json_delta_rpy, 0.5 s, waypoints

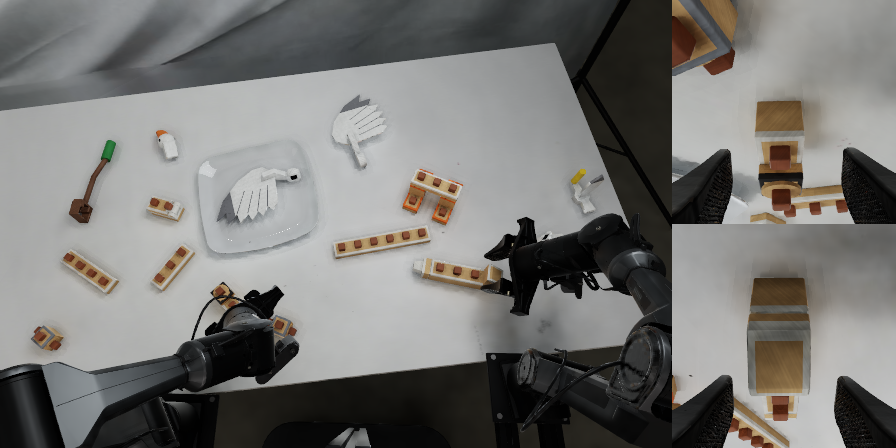R 186 -271 71, 15 46 -88, -94 34 2, 55. L 166 184 64, 40 31 -86, -59 81 1, 57. Camera -20 -13 840, 40 1 -92, -11 -99 -6

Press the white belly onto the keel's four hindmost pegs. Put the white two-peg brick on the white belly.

{"right": {"position": {"x": 9.6, "y": 19.9, "z": -44.0}, "rotation": {"roll": -0.3, "pitch": -0.8, "yaw": 0.1}, "grip": 0.56}, "left": {"position": {"x": 20.4, "y": 11.3, "z": -46.2}, "rotation": {"roll": -1.3, "pitch": -0.4, "yaw": 0.4}, "grip": 0.56}}
